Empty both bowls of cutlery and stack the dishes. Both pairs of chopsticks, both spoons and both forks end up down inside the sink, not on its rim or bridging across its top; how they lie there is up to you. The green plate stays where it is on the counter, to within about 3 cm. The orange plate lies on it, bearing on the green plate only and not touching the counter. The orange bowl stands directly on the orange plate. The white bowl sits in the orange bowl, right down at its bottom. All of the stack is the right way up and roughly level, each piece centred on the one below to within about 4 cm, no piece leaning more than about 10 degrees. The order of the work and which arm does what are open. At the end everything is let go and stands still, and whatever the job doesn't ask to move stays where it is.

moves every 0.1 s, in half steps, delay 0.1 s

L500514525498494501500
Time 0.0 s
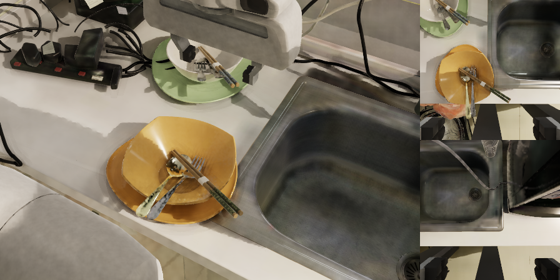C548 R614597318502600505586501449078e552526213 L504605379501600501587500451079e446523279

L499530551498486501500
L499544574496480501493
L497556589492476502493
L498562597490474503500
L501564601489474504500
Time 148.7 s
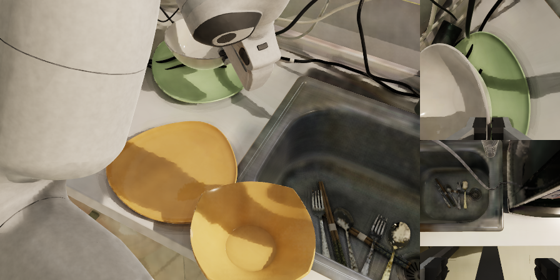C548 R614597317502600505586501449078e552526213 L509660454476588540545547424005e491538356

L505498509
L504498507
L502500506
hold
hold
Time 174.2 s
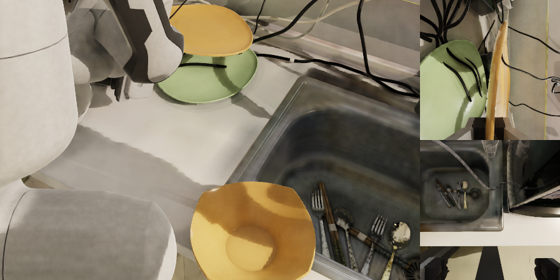C548 R614597317502600505586501449078e552526213 L484651454552546572526411537005e464531355

L508592525489500506495
L501590516483500512514
L499584511474500519500
L499574511471502522509
L502566508469502522494
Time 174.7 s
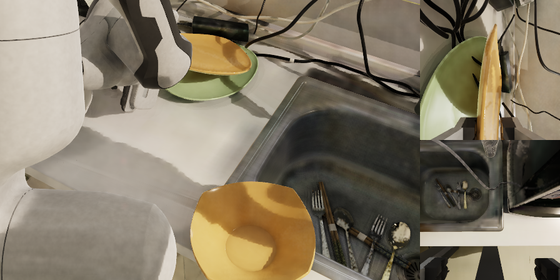C548 R614597317502600505586501449078e552526213 L483662455548555569530416546017e465537362

L506560506473504519500
L504556505474504519511
L501556504476504516507
L501556504476504516505
L499554504474504519500
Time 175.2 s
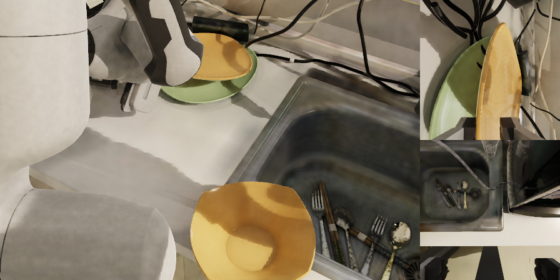C548 R614597317502600505586501449078e552526213 L483667454543567561537425556019e468539364

L499552504478504516500
L502546506481504514500
L502542508487504511500e525530526
L502536508489504510500
L503534510490504509505
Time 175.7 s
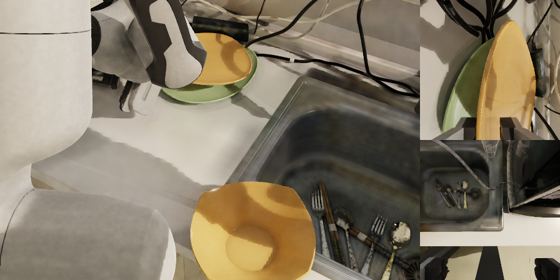C548 R614597317502600505586501449078e552526213 L483669453540573555540432561019e469541366

L501532510492502509505
L499530511494502508500
L499528509496502506500
L498522507497502505500
L499512504
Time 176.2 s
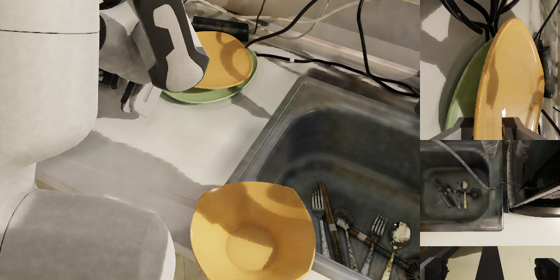C548 R614597317502600505586501449078e552526213 L483673454539576553543435562023e471542367

hold
L501494502
L500492500
L499492498
L501494497
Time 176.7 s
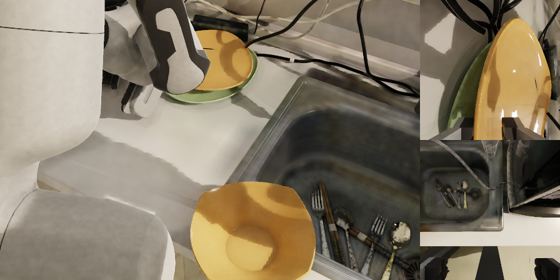C548 R614597317502600505586501449078e552526213 L483674455538576553544435562023e472544369

L501494496
L501494496
L501494496
L501494496
L501494496
L501494496
L501496496
L500498494
L500500494
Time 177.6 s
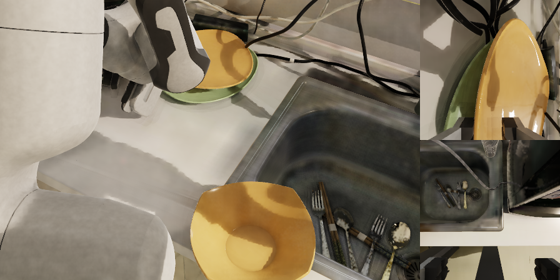C548 R614597317502600505586501449078e552526213 L483673455538576553544435562023e472544368

L500500494
L500502494
L501500496
hold
hold
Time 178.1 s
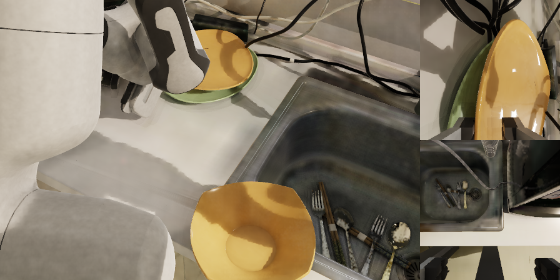C548 R614597317502600505586501449078e552526213 L483674454538576553544435562023e471543368

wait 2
L488496481487510492500
L475492462474518485500
L470470453465524495500
L465448450462526506500
L477426455464528518500
